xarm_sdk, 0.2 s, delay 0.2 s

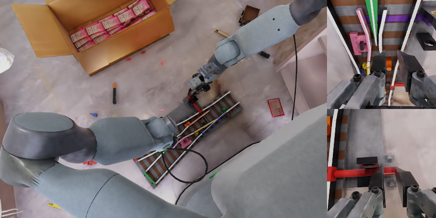R 362 -85 50, -2 47 -88, 100 5 1, 16. L 253 90 102, 1 -24 -97, 100 5 0, 16. Camera 151 199 1089, 21 -14 -97, -55 -84 0
right.set_servo_cartesian([362.3, -84.7, 50.3, 179.5, -27.9, 93.2])
right.set_gripper_position(130)
left.set_servo_cartesian([252.7, 90.2, 102.1, 179.9, 13.7, 92.8])
left.set_gripper_position(135)

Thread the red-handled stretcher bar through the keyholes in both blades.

right.set_servo_cartesian([361.9, -73.8, 50.5, 179.9, -11.6, 93.6])
right.set_gripper_position(0)
left.set_servo_cartesian([252.8, 90.3, 102.1, 179.9, 13.7, 92.8])
left.set_gripper_position(139)
